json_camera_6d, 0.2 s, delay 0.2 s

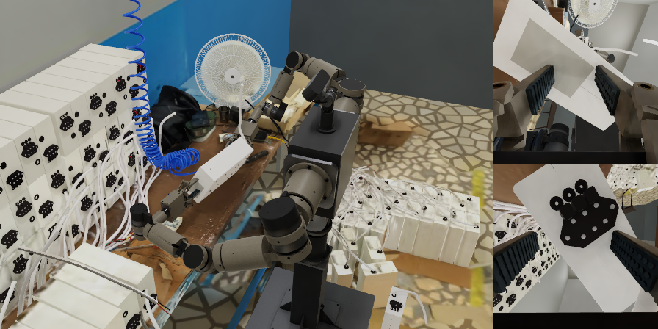R -58 -44 2095, -41 72 -56, 90 21 -38, 74. L -195 83 1895, 51 -48 71, -6 -85 -53, 46. Camera 1290, 0 -83 -56
{"right": {"position": [-0.058, -0.044, 2.095], "rotation": [0.163, 0.658, 0.735, 0.900, 0.207, -0.385], "gripper": 0.074}, "left": {"position": [-0.195, 0.083, 1.895], "rotation": [-0.859, -0.225, 0.461, -0.061, -0.848, -0.527], "gripper": 0.046}}

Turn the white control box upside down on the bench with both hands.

{"right": {"position": [-0.050, -0.017, 2.100], "rotation": [0.379, 0.729, 0.570, 0.842, -0.016, -0.540], "gripper": 0.066}, "left": {"position": [-0.208, 0.094, 1.911], "rotation": [-0.866, 0.052, 0.498, -0.261, -0.896, -0.360], "gripper": 0.044}}
